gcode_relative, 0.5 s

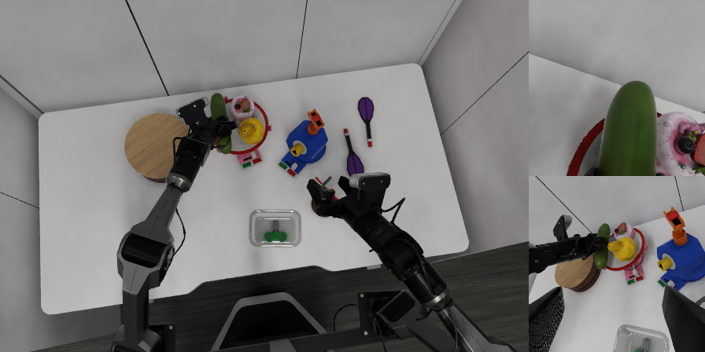R 281 -160 358, 77 39 -51, 11 -86 -50, 74. L 542 65 132, 61 -26 -75, 5 -93 37, 38. Camera 65 2 1257, 27 -3 -96, -13 -99 0

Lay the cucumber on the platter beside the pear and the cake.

T1 G91 G1 X0.0 Y0.0 Z0.0 A0.0 B0.0 C0.0 S75.5
T2 G91 G1 X-2.6 Y-2.6 Z-4.4 A-1.6 B0.2 C2.1 S28.2
